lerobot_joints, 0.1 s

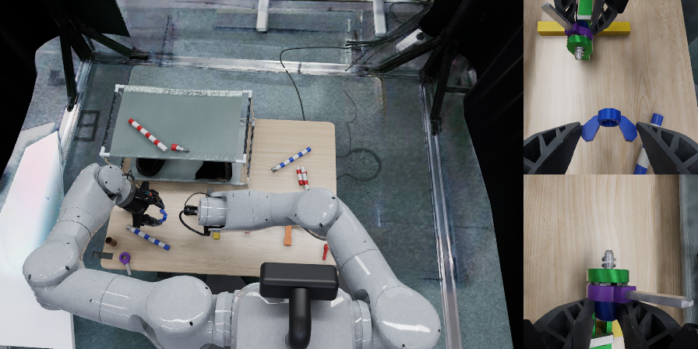R joints -18 -113 -32 -58 77 43 -7, 349 258 57, 27 28 -92, 96 -2 28, 21. L joints 26 -12 4 -76 -23 -13 -67, 316 400 109, -8 -43 -90, -100 1 9, 47. Camera -23 53 1304, 38 2 -92, 5 -100 0
{"right_j1.pos": -18.5, "right_j2.pos": -112.8, "right_j3.pos": -31.6, "right_j4.pos": -57.9, "right_j5.pos": 77.2, "right_j6.pos": 43.0, "right_j7.pos": -7.2, "right_grip.pos": 26, "left_j1.pos": 26.3, "left_j2.pos": -12.4, "left_j3.pos": 3.6, "left_j4.pos": -75.6, "left_j5.pos": -23.0, "left_j6.pos": -13.1, "left_j7.pos": -67.4, "left_grip.pos": 60}

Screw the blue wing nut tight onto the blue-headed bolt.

{"right_j1.pos": -18.5, "right_j2.pos": -112.8, "right_j3.pos": -31.6, "right_j4.pos": -57.9, "right_j5.pos": 77.2, "right_j6.pos": 43.0, "right_j7.pos": -7.2, "right_grip.pos": 11, "left_j1.pos": 30.2, "left_j2.pos": -20.8, "left_j3.pos": 3.9, "left_j4.pos": -59.7, "left_j5.pos": -35.2, "left_j6.pos": -23.4, "left_j7.pos": -73.5, "left_grip.pos": 44}
